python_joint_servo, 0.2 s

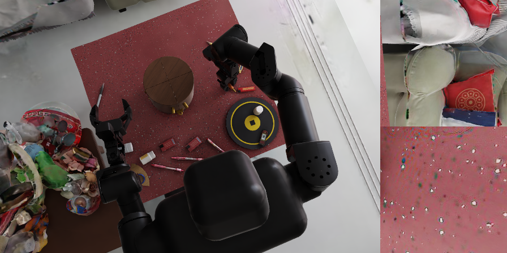R joints -75 -17 118 -40 -110 70 -3, 409 -262 16, -25 -8 -97, 34 -94 0, 27. L joints 19 10 4 -136 9 38 -6, 476 222 272, 95 -17 -27, -17 -99 1, 94. Camera 138 42 1349, 12 -5 -99, -38 -92 0
right.servo_j([-1.311, -0.294, 2.058, -0.690, -1.923, 1.217, -0.048])
right.gripper.move(0.027)
left.servo_j([0.334, 0.177, 0.063, -2.382, 0.162, 0.672, -0.098])
left.gripper.move(0.094)

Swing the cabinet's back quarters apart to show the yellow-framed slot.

right.servo_j([-1.307, -0.282, 2.065, -0.671, -1.914, 1.220, -0.037])
right.gripper.move(0.028)
